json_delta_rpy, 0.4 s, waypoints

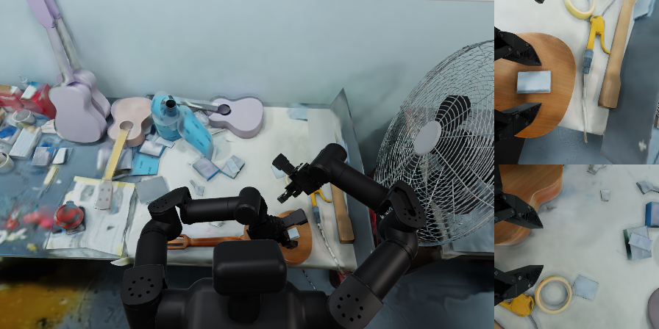R 465 -161 118, 17 20 -97, 77 -64 0, 65. L 299 -176 92, 17 -49 -85, -95 -33 0, 66. Camera -44 1 1249, 49 0 -87, 3 -100 1

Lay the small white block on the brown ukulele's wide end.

{"right": {"position": {"x": -0.1, "y": 0.0, "z": 0.0}}, "left": {"position": {"x": -1.9, "y": 14.7, "z": 49.4}, "rotation": {"roll": -0.3, "pitch": -0.6, "yaw": 0.1}}}
